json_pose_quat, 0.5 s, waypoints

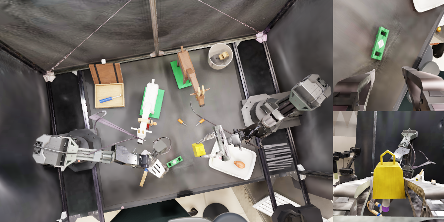R -111 -86 282, -10 98 17, 99 8 7, 50. L -159 81 105, -27 -47 -84, -71 -49 51, 43. Camera -89 61 1346, 15 -4 -99, -19 -98 1
{"right": {"position": [-0.111, -0.086, 0.282], "rotation": [0.547, -0.415, -0.493, -0.535], "gripper": 0.050}, "left": {"position": [-0.159, 0.081, 0.105], "rotation": [0.282, 0.863, -0.418, -0.022], "gripper": 0.043}}

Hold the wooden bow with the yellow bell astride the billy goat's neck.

{"right": {"rotation": [0.547, -0.414, -0.493, -0.535], "gripper": 0.040}, "left": {"position": [-0.184, 0.160, 0.111], "rotation": [0.027, 0.941, -0.303, -0.148], "gripper": 0.044}}
